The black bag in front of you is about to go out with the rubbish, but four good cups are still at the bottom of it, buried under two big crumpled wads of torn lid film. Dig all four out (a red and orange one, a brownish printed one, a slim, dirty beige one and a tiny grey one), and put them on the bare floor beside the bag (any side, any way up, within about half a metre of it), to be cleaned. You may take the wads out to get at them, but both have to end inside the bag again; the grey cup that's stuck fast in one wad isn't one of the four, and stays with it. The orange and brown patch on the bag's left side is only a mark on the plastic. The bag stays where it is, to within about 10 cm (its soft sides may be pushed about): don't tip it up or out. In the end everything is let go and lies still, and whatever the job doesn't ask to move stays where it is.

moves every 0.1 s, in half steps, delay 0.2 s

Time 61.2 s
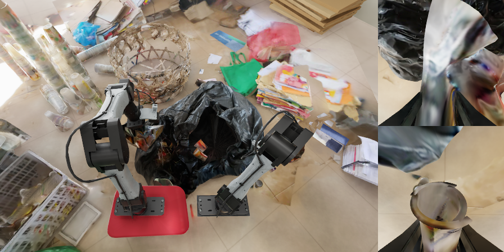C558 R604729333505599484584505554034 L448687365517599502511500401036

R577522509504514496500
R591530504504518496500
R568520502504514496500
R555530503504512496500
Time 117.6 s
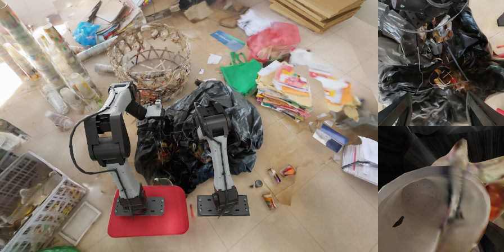C558 R530746391530577557570523432077 L465685367554584498498499400060

R509508511487498493500
R511508511487498493500
R511504509491498493500
R513500507495500494519
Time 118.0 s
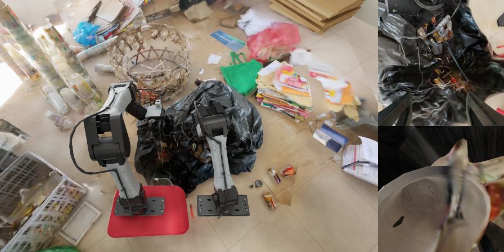C558 R529748392530581551572516433077 L465685367554584498498499400060

R514498505500502496519
R514496503502504498511
R516498501
R516498501
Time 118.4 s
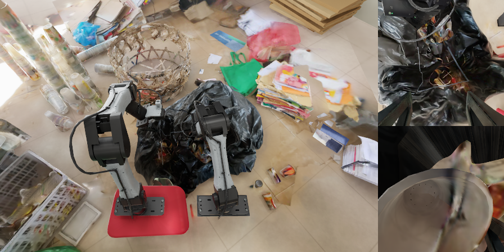C558 R528749393530582549574513434095 L465685367554584498498499400060

R516498501
R514498501
R510498499
R508498499
R506498499
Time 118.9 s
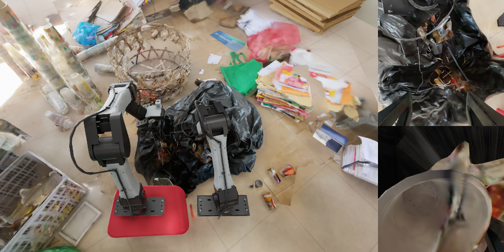C558 R529749393530582549573513433095 L465685367554584498498499400060

R504498500
hold
hold
hold
